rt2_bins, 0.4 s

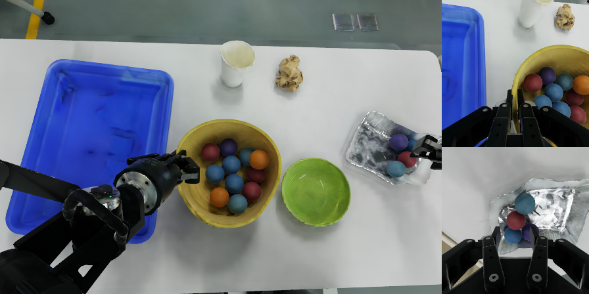R 339 -302 85, 24 -6 -97, 48 88 7, 48. L 321 229 142, 54 -31 -78, -17 -95 26, 9. Camera 158 198 714, 30 -8 -95, -1 -100 8

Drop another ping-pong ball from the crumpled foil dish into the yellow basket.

0 137 127 96 130 128 128 118 128 128 128 128 128 128 255
